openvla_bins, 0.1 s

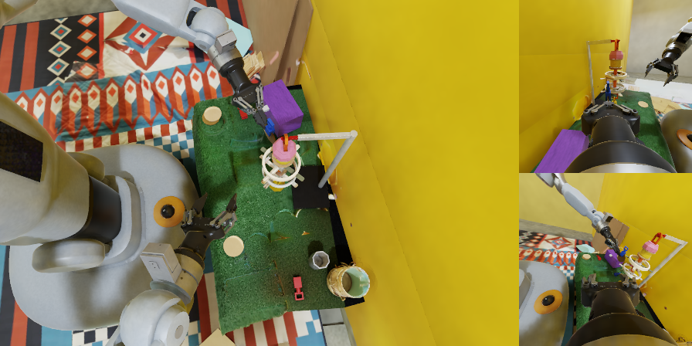R -91 53 677, 24 -61 75, 95 -2 -32, 72. L 19 -114 772, 50 87 5, -85 50 -18, 2. Camera 848, 0 -35 -94

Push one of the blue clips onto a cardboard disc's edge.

128 136 132 109 126 114 181 141 137 136 127 131 139 0
